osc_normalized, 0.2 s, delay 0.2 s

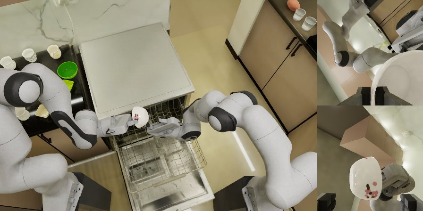R 318 49 59, -2 71 70, -2 70 -71, 78. L 282 129 169, 18 -97 18, 65 -2 -76, 5. Camera -155 1 1207, 45 2 -89, 3 -100 -1

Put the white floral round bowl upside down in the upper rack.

[0.005, 0.080, 0.088, -0.025, 0.001, 0.012, -1.00, 0.000, 0.000, 0.000, 0.000, 0.000, 0.000, 1.00]
